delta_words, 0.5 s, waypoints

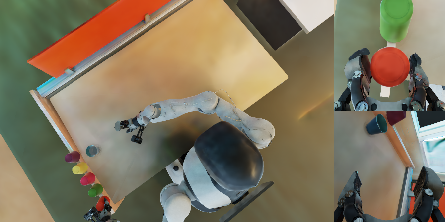R -282 1235 30, -83 39 -40, -50 -83 24, 99. L -411 1311 -427, -50 70 51, 72 0 70, 66. Camera 1454, 0 99 12, 100 0 0

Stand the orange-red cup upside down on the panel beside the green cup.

R tipaway 0 open 1 L left 2 down 15 away 1 tipaway 0 close 34
